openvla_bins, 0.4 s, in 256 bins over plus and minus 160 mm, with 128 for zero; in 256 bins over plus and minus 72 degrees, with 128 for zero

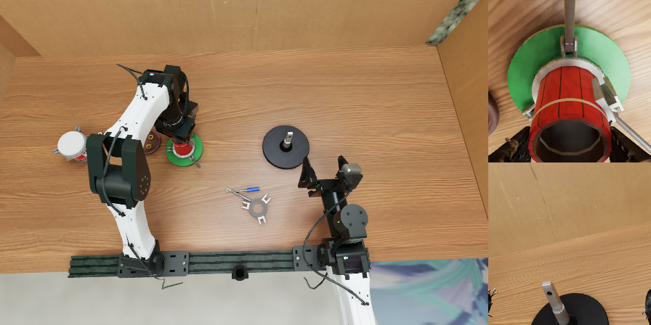R 209 -5 753, -13 -92 37, 96 -2 29, 96. L -200 -78 897, 0 43 90, 92 36 -17, 51. Camera 907, -1 -32 -95

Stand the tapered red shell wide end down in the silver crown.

128 128 128 128 128 128 254 133 132 138 135 129 129 27
